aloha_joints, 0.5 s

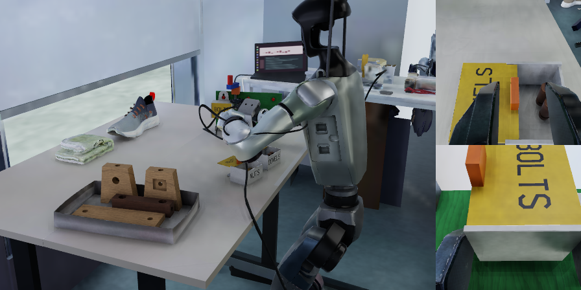R joints -31 -36 13 31 -48 10 -13, 427 -294 87, 98 -21 0, 1 0 100, 56. L joints -49 49 -47 -19 -40 26 -44, 212 -37 92, -12 -87 -47, -99 13 1, 25. Camera -339 1240 549, 45 -83 -33, -88 -47 0
[-0.864, 0.860, -0.819, -0.336, -0.696, 0.454, -0.766, 0.28, -0.536, -0.622, 0.227, 0.548, -0.838, 0.171, -0.229, 0.64]

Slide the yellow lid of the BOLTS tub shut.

[-0.864, 0.860, -0.819, -0.336, -0.696, 0.454, -0.766, 0.27, -0.564, -0.621, 0.229, 0.626, -0.832, 0.133, -0.263, 0.18]
